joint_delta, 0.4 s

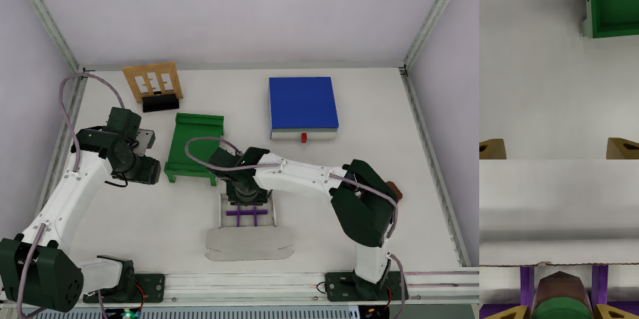R joints 57 108 80 -55 8 57, 221 -6 59, 18 1 -98, -1 -100 -1, 28. L joints -12 73 64 -66 0 -1, 250 256 153, 26 -5 -97, -17 -98 0, 47. Camera -168 6 954, 50 0 -87, -1 -100 -1

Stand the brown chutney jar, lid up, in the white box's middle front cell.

R500505480527500500494 L500500500500500500501
